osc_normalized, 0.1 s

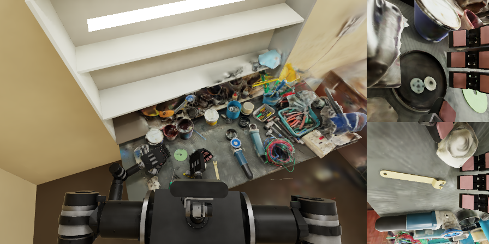R 442 -69 32, 34 26 -90, 78 -61 12, 61, tips -26 91 161, -22 157 183, -27 176 155, -24 196 128. L 477 229 58, -14 -75 -64, -97 24 -7, 37, tips -21 -99 155, -31 -137 154, -38 -155 128, -37 -172 100. Camera -111 25 1467, 55 4 -84, 3 -100 -2

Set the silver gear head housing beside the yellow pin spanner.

[-0.008, 0.003, 0.005, 0.000, 0.000, 0.000, -0.20, 0.000, 0.000, 0.000, 0.020, 0.020, 0.018, 0.021, 0.024, 0.019, 0.020, 0.023, 0.017, 0.000, 0.000, 0.000, 0.000, 0.000, 0.000, 0.41, 0.000, 0.000, 0.000, 0.000, 0.000, 0.000, 0.000, 0.000, 0.000, 0.000, 0.000, 0.000]
